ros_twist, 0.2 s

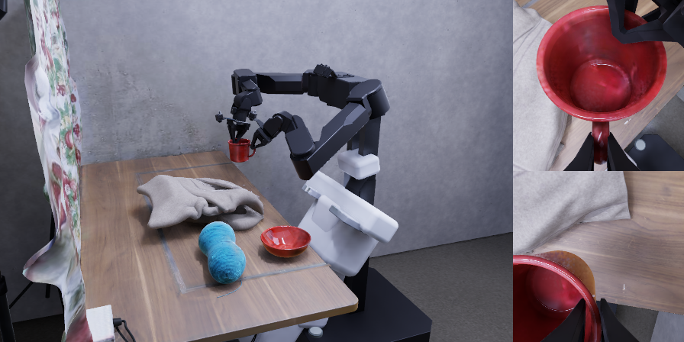R 425 -135 230, 26 8 -96, 13 -99 -5, 11. L 371 -50 228, 51 -46 -73, -69 -72 -2, 9. Camera 995 1684 793, -32 -88 -34, -94 35 0

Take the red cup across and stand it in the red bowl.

right_twist: {linear: {x: 0.000, y: -0.004, z: 0.000}, angular: {x: 0.00, y: 0.00, z: 0.00}}
right_gripper: {position: 0.030}
left_twist: {linear: {x: 0.002, y: 0.001, z: -0.001}, angular: {x: 0.00, y: 0.00, z: 0.00}}
left_gripper: {position: 0.000}
